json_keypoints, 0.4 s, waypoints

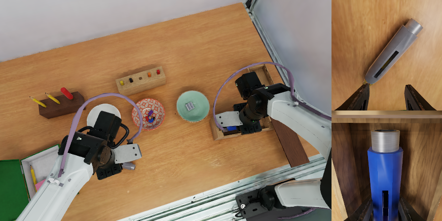R 251 -307 23, -5 1 -100, 99 -11 -5, 24. L 253 144 74, -2 4 -100, -100 -6 1, 39. Camera 153 -3 759, 29 -9 -95, -29 -96 0
{"right": {"points": [257.1, -307.8, 142.6, 229.5, -304.1, 23.8, 273.0, -309.2, 21.7]}, "left": {"points": [255.3, 139.1, 193.6, 223.7, 141.9, 74.1, 282.8, 145.6, 73.2]}}

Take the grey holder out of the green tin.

{"right": {"points": [257.1, -307.8, 142.7, 235.1, -304.8, 23.6, 267.6, -308.5, 22.0]}, "left": {"points": [254.0, 136.6, 198.7, 228.0, 153.6, 79.0, 280.0, 123.6, 78.5]}}
